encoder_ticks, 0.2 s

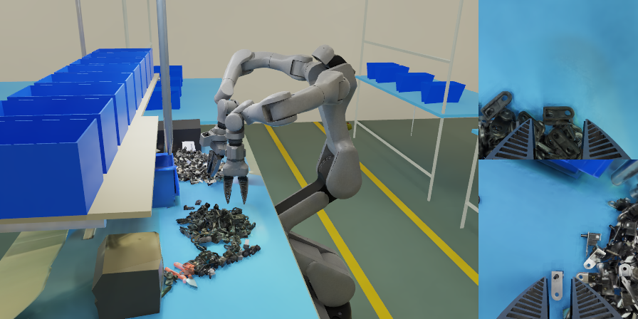R joints 30 -38 -121 -111 146 -35 -63, 473 -145 76, 24 -14 -96, 40 -89 23, 27. L joints -17 51 108 -131 -13 68 -61, 384 158 67, -1 5 -100, -98 21 2, 58. Camera 548 1782 841, -10 -93 -34, -99 11 0
2390,1612,671,791,3706,1655,1334,27,1851,2625,3272,556,1902,2819,1355,58

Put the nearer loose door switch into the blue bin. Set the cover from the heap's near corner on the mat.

2421,1649,614,783,3706,1705,1354,27,1822,2602,3306,546,1883,2823,1390,57
